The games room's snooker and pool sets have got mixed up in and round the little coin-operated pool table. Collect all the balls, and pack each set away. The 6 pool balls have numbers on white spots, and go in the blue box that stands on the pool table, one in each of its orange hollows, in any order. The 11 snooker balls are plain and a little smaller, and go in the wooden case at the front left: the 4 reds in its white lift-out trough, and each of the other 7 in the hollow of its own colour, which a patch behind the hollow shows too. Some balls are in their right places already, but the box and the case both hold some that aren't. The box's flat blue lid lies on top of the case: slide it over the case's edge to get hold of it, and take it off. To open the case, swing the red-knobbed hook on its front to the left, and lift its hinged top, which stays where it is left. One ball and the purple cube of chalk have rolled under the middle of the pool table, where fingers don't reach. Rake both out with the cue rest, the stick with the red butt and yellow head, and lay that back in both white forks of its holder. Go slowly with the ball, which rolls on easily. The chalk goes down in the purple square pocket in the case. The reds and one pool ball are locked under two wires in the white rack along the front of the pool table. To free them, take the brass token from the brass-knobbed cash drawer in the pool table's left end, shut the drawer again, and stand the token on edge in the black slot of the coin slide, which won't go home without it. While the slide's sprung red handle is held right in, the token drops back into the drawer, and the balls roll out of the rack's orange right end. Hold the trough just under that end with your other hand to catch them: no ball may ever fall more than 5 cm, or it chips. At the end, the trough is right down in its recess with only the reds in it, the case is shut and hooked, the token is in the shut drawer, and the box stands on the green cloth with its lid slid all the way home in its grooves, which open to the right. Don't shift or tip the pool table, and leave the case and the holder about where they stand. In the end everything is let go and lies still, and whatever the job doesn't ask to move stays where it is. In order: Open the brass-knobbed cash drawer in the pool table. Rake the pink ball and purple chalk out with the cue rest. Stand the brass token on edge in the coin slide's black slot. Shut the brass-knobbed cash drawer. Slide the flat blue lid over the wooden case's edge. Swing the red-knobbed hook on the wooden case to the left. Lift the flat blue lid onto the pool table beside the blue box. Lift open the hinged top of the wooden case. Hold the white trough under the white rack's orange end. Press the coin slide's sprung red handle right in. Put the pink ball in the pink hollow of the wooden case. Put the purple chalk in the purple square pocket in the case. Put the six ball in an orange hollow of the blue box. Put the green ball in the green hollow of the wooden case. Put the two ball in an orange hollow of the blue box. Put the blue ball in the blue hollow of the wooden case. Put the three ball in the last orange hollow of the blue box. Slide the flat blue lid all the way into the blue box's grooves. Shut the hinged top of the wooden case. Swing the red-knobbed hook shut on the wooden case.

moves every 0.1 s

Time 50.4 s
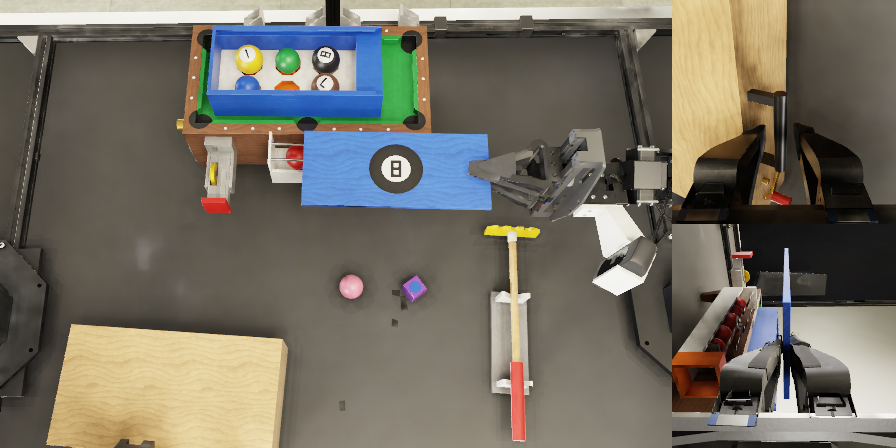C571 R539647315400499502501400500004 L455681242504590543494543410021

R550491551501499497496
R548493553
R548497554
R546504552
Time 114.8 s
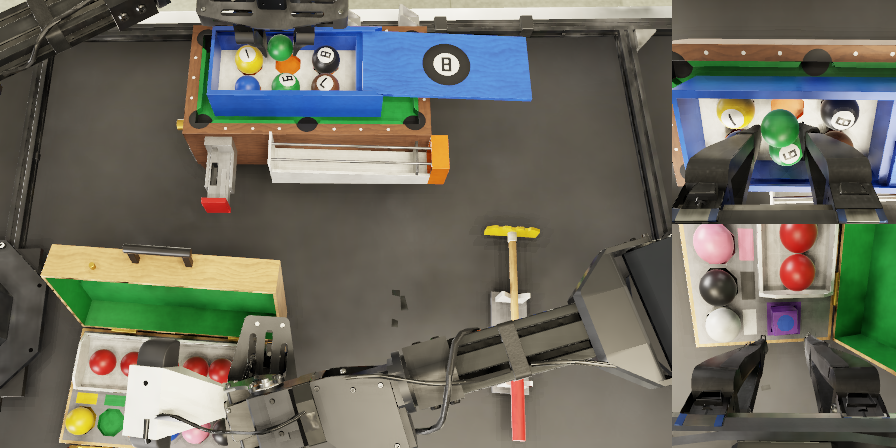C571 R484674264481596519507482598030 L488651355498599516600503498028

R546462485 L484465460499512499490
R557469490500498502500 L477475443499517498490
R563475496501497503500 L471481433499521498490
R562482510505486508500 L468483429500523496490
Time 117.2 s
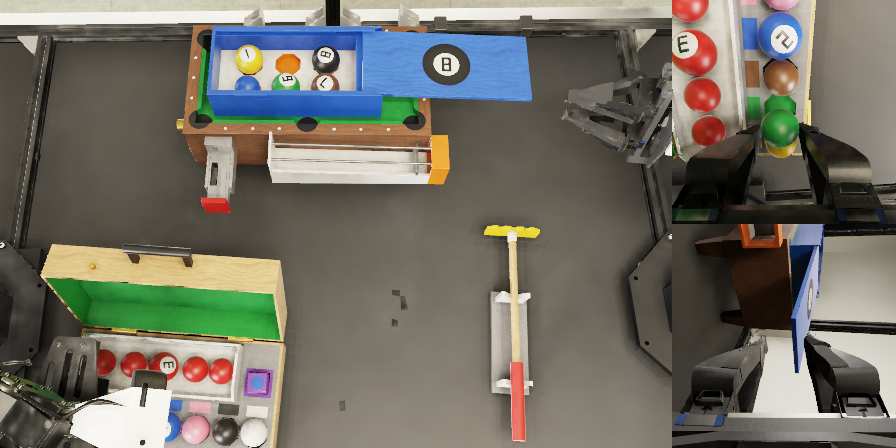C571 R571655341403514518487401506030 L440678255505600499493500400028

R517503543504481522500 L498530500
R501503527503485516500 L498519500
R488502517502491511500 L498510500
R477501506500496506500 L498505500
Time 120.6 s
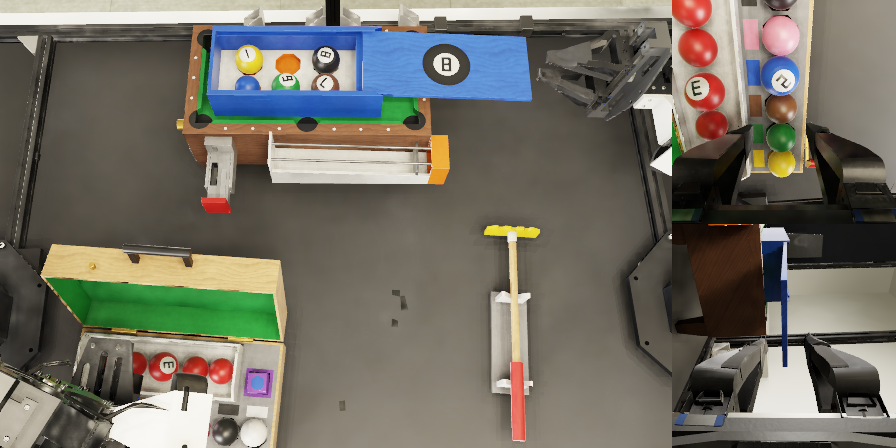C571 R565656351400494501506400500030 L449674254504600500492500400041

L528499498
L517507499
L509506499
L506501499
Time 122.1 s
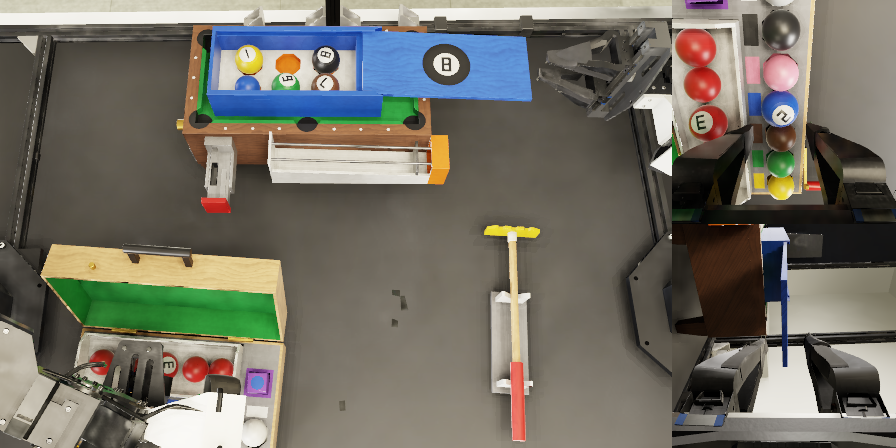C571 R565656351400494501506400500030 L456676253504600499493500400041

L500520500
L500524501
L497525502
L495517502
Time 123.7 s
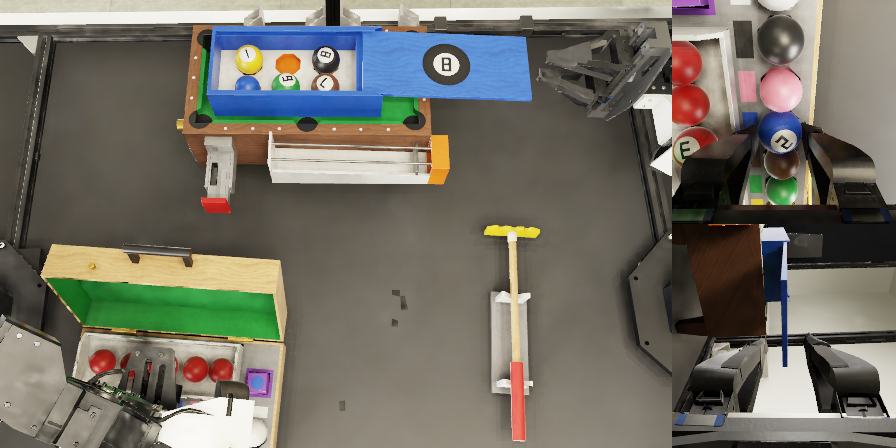C571 R565656351400494501506400500030 L456684254504600500492500400032

L500500500500500499469
L499500500500500500469
hold
hold
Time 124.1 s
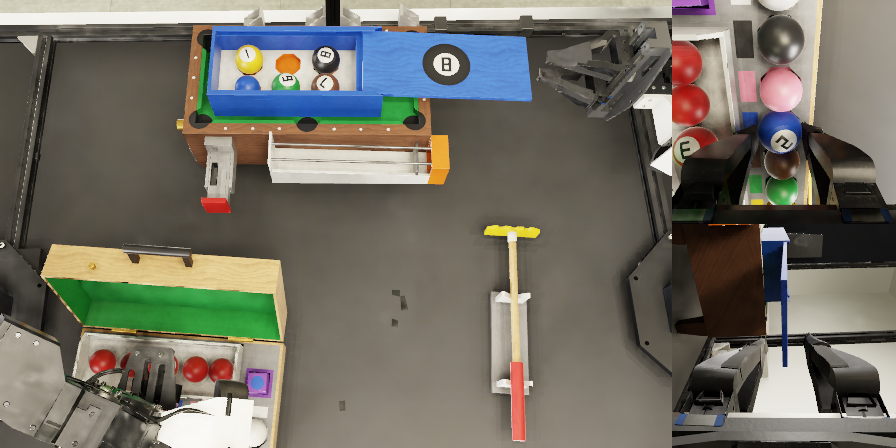C571 R565656351400494501506400500030 L456684254504600500492500400032

L500487500
L500474500
L503454501499498499490
L506442502498497497490
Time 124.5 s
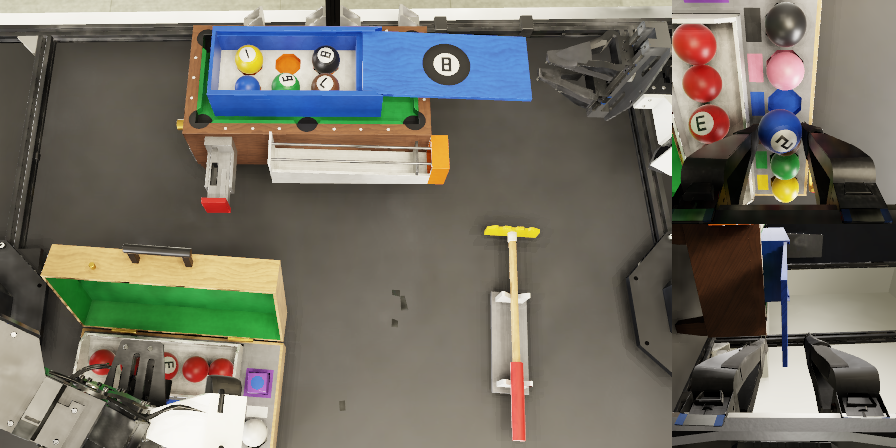C571 R565656351400494501506400500030 L455675255503600501492501400032

L512438517498488494490
L516439532497480491490
L521442546497473488490
L523443552497470487490
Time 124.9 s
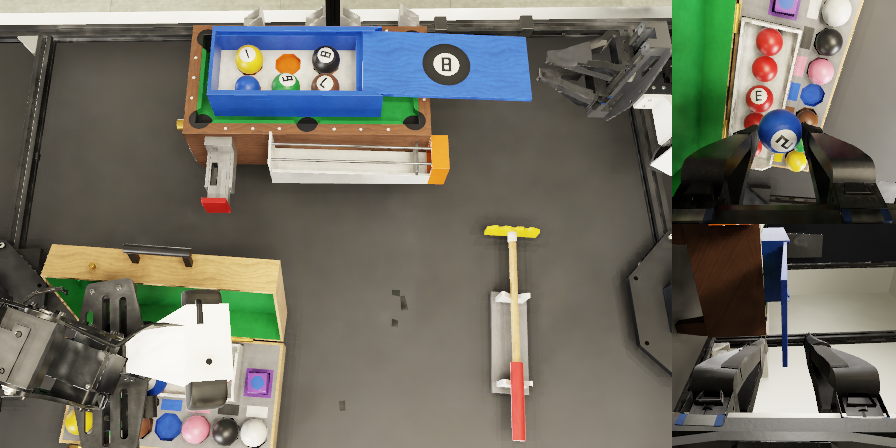C571 R565656351400494501506400500030 L459656267512599501517499401032

L523445553497469487490
L523446553498469487490
L522456553499471491490
L522466553499473494490
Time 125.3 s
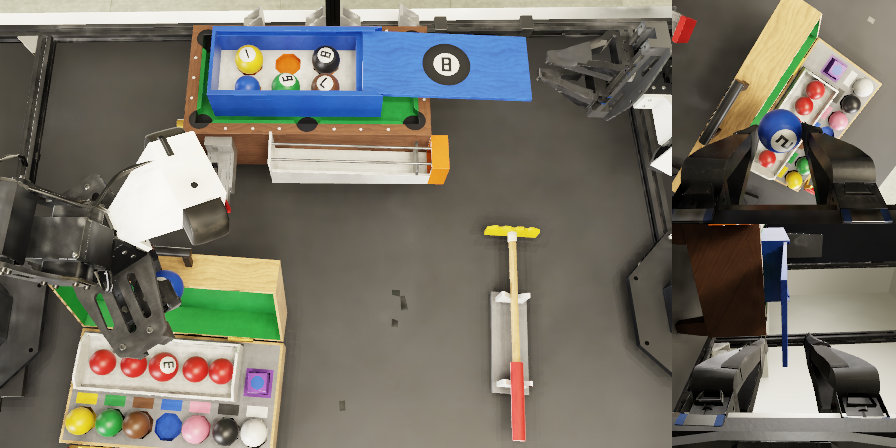C571 R565656351400494501506400500030 L465641286522597505552493415032

L524483560500471500490
L526495567500468504490
L527502572500468506490
L527504573499469506490
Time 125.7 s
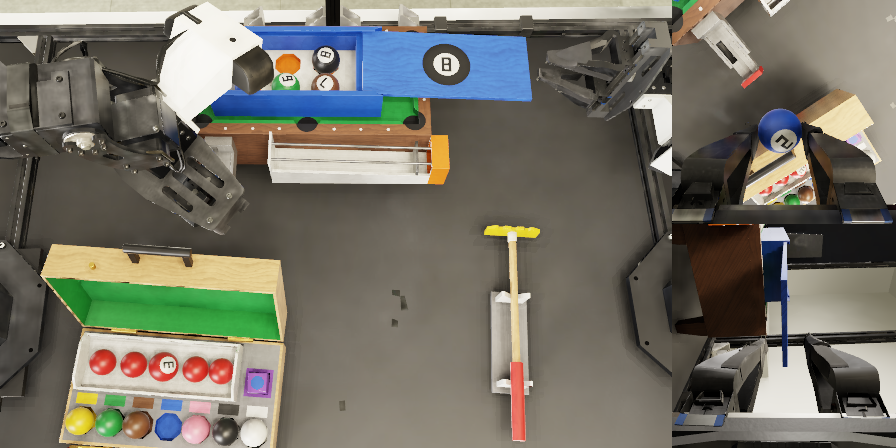C571 R565656351400494501506400500030 L472640306515598512577496437032

L527505574500470505490
L527504574500471503490
L527504573501473501490
L527503574502474500490
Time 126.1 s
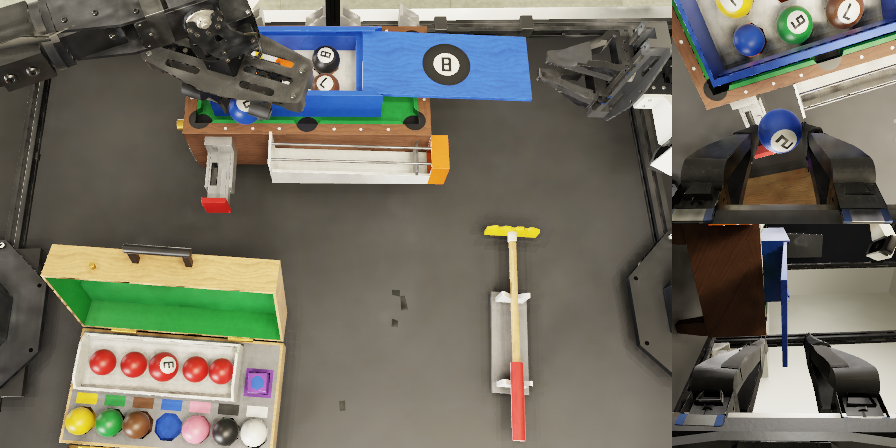C571 R565656351400494501506400500030 L482644334502599514596502473032

L525502569502477499490
L523501564503479497490
L517506547503485497490
L513511533503490497490
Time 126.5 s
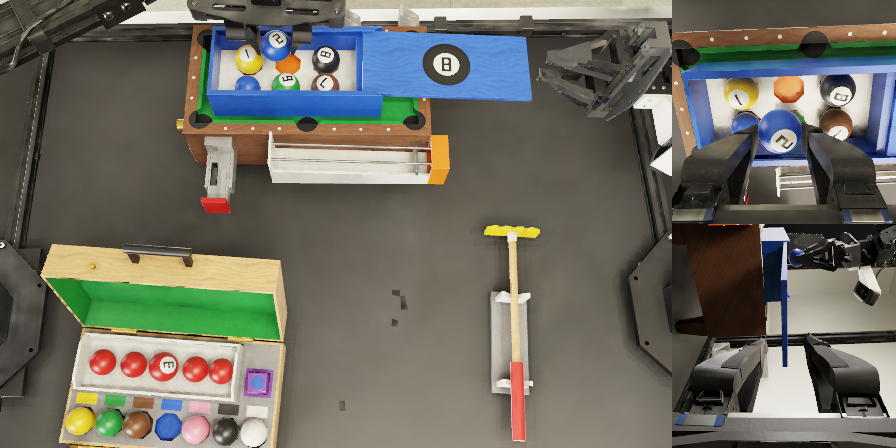C571 R565656351400494501506400500030 L488649354498599516600503496032

L508520517502495497490
L506526508502498497490
L503525503
L501521502
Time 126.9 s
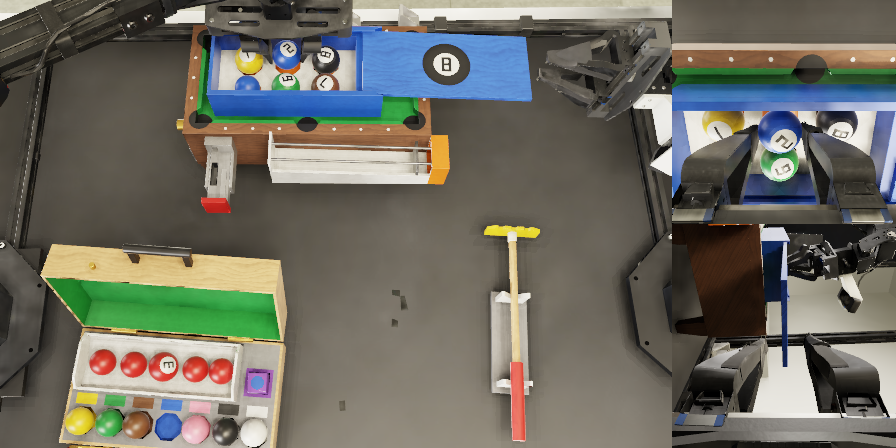C571 R565656351400494501506400500030 L490659357499598517600501498032

L501510502
L501502502
L501497501
L500497501
L500497501
L500497501
L501497501
L501497501
L500497500
L500497501
L500497501
L500497501
L501497500
L501498500
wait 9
L500498500500500500514
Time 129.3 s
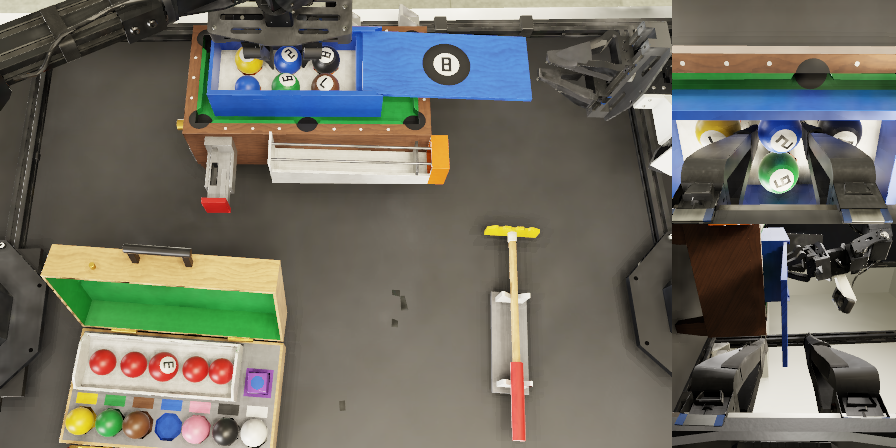C571 R565656351400494501506400500030 L490661357500598518600500499032

L500498500500500500507
hold
hold
hold
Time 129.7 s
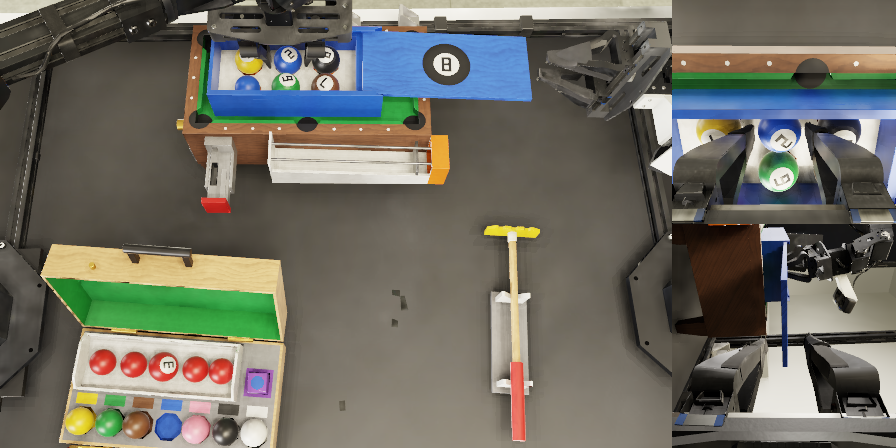C571 R565656351400494501506400500030 L490660357500598518600500499039

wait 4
L500487500
L500475500
L498468498499500499500
L496467497497500498500
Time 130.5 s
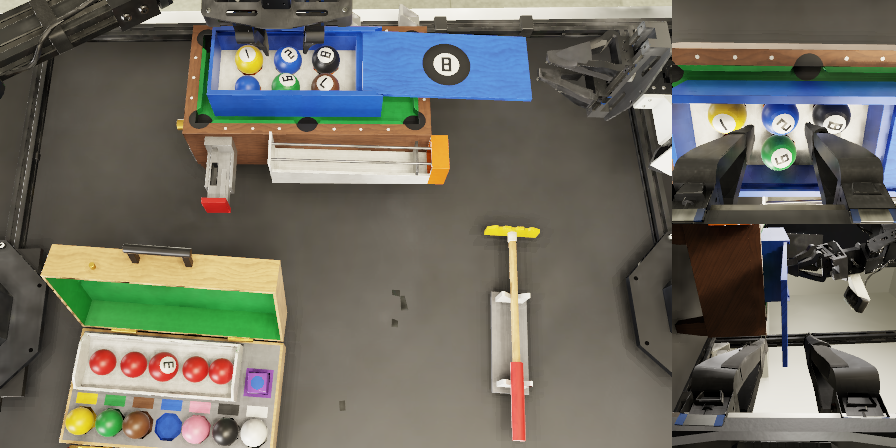C571 R565656351400494501506400500030 L490652357501599517600500499039

L487477490493500499500
L478488485490500500500
L472495479487501501500
L469500475485501503500
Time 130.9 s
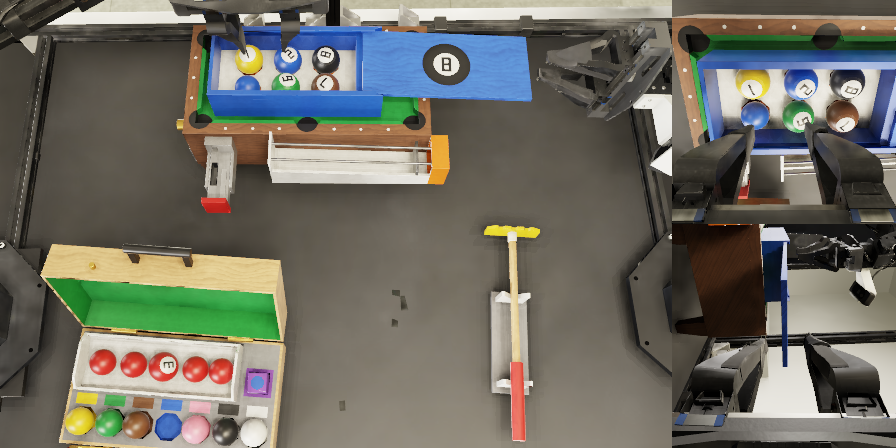C571 R565656351400494501506400500030 L483646351502600506600498499039

L477509482488500503500
L486516489493500502500
L493516495496501501500
L496511497
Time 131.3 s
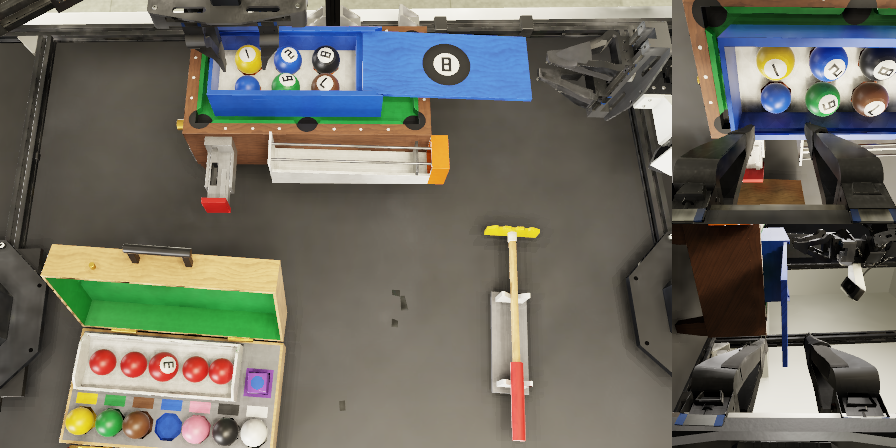C571 R565656351400494501506400500030 L479648348501600498600499499039

L497507499
L497506499
L497505500
L497506500
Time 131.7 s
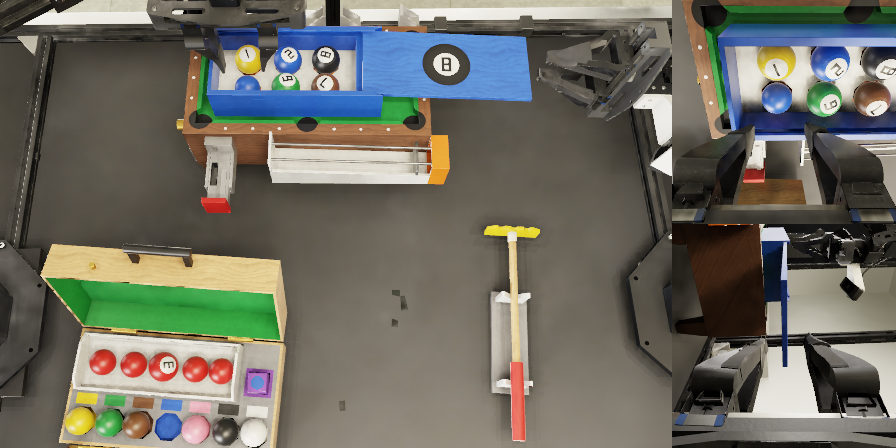C571 R565656351400494501506400500030 L479648348501600498600499499039

L499505500
L499504499
L500503499
L500503500
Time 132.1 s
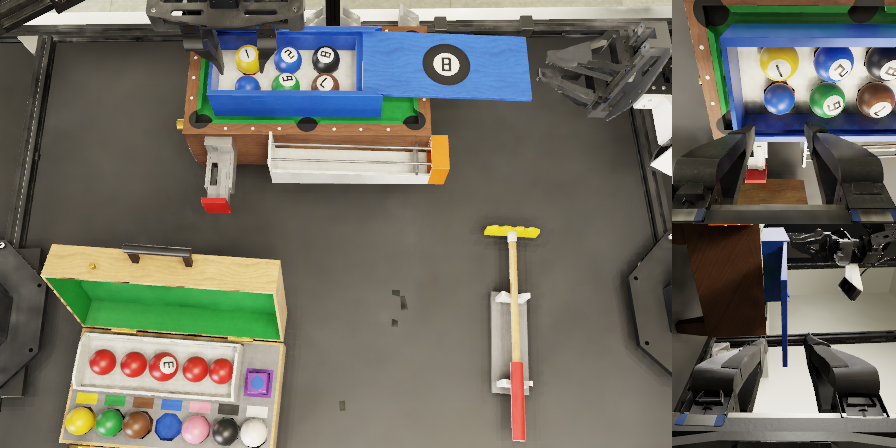C571 R565656351400494501506400500030 L478649347501600497600499499039

hold
hold
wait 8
L500509500
L500519500
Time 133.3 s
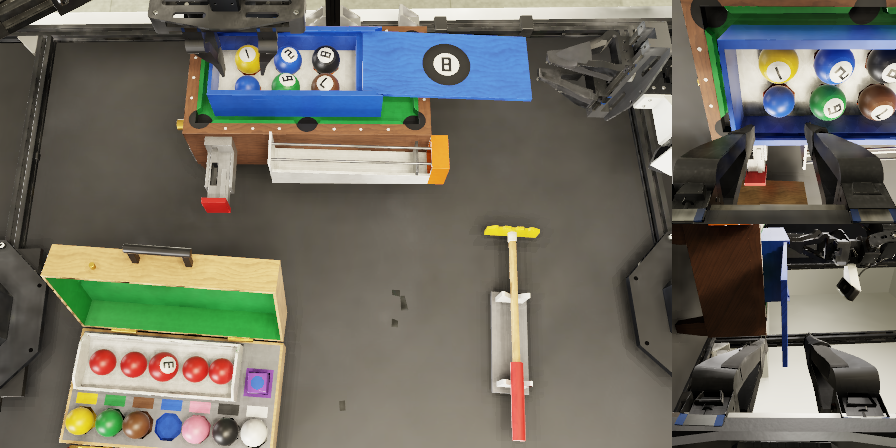C571 R565656351400494501506400500030 L478650348500600497600499499039

L500523500
L499523500
L499521500
L500519500
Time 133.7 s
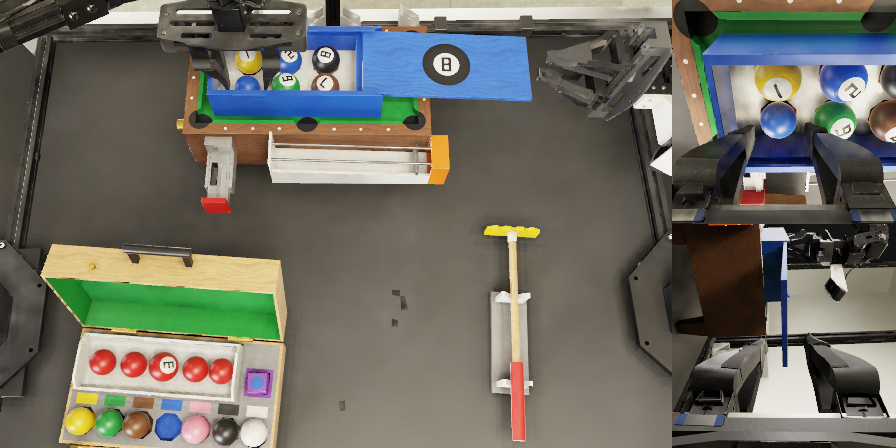C571 R565656351400494501506400500030 L478659347501600497600499499039

L499512501
L499505500
L499502500
L498502500
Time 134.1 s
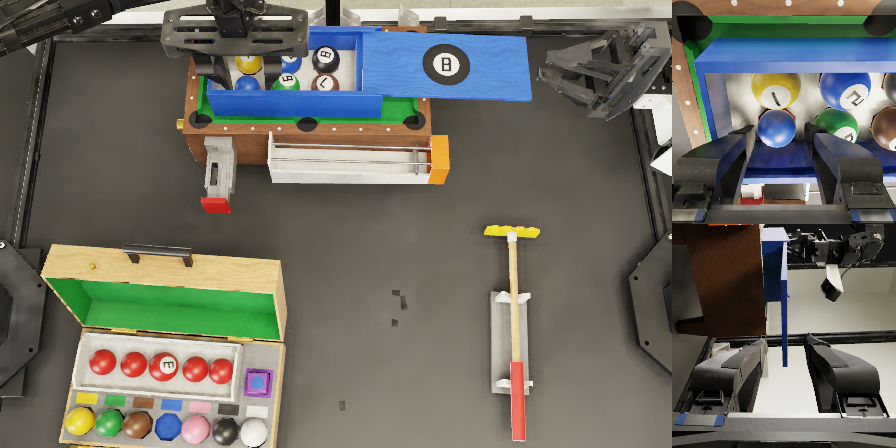C571 R565656351400494501506400500030 L479660348501600497600499499038

L498502500
L498502500
L498501500
hold
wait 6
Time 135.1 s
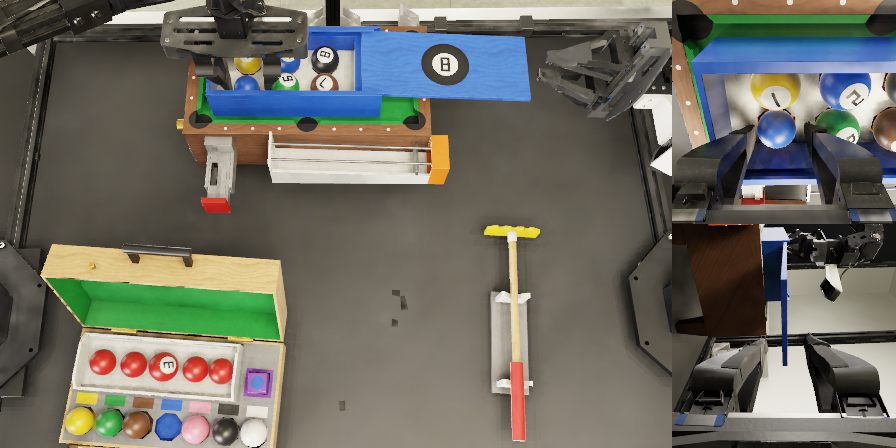C571 R565656351400494501506400500030 L478661347501600497600499498038

L500500500500499501462
L500500500500499501462
L502499500500500500473
L503499500500500499473
